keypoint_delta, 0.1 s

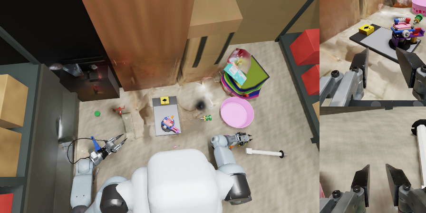R 636 1393 257, 90 40 15, 14 6 -99, 22. L -252 1262 240, 69 29 66, 69 0 -72, 36. Camera 1493, -1 94 34, 100 1 0

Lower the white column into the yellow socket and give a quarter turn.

R510507487503504482497503491 L500500500503500497497500503
